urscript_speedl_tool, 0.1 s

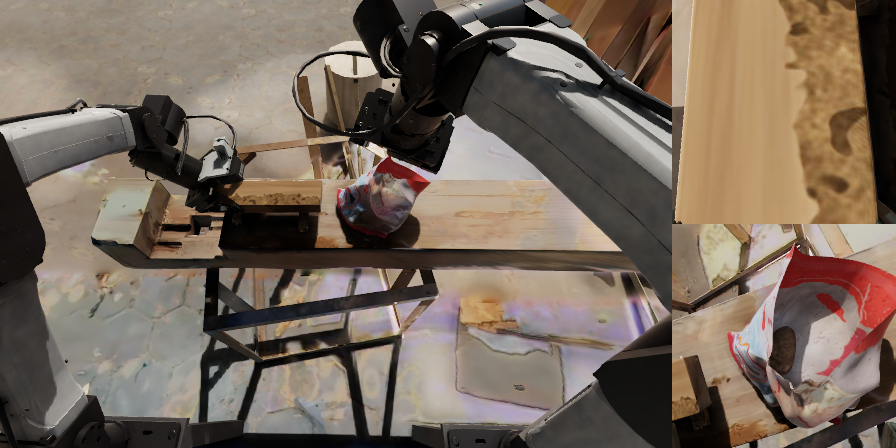R 81 353 338, -1 88 47, 93 18 -32, 75. L -200 531 377, 67 75 3, -2 6 -100, 57. Camera 585, -1 86 50, 100 1 0

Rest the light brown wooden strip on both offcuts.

speedl(in_tool([0.001, 0.000, 0.009, -0.40, 0.03, 0.63]), a=5) # right
rq_move(63) # right
speedl(in_tool([-0.005, 0.001, -0.003, -0.02, 0.00, -0.02]), a=5) # left
rq_move(216) # left
